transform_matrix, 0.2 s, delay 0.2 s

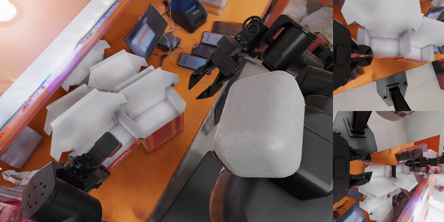R 295 -173 305, 29 65 -70, 95 -31 10, 35. L 383 183 239, 7 -27 -96, -98 15 -12, 2. Camera 139 190 1032, 24 -32 -92, -80 -59 0
right matrix: 0.149 0.946 0.287 0.295 0.696 -0.306 0.650 -0.173 0.703 0.103 -0.704 0.305; gripper: 0.035
left matrix: -0.176 -0.982 0.075 0.383 -0.950 0.149 -0.275 0.183 0.259 -0.119 -0.959 0.239; gripper: 0.002

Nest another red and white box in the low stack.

right matrix: 0.149 0.947 0.286 0.295 0.696 -0.306 0.649 -0.173 0.702 0.103 -0.705 0.305; gripper: 0.036
left matrix: -0.287 -0.957 0.029 0.358 -0.923 0.269 -0.275 0.087 0.256 -0.106 -0.961 0.266; gripper: 0.000
